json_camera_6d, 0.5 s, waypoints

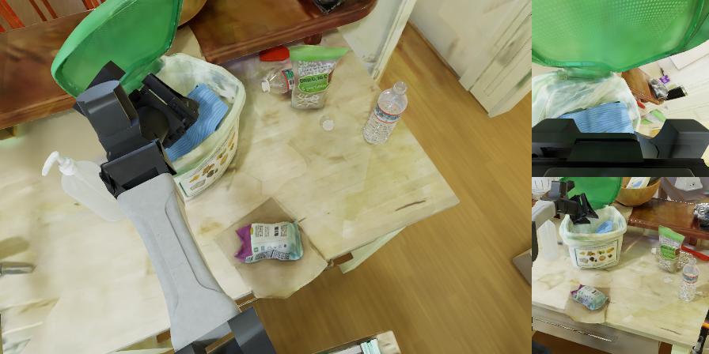R -147 -117 632, 6 -62 78, 72 -51 -46, 52. Camera 769, 0 -44 -90
{"arm": {"position": [-0.147, -0.117, 0.632], "rotation": [-0.687, -0.593, -0.420, 0.725, -0.513, -0.460], "gripper": 0.052}}

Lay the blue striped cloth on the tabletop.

{"arm": {"position": [-0.133, -0.111, 0.705], "rotation": [-0.681, -0.705, -0.198, 0.701, -0.549, -0.455], "gripper": 0.053}}
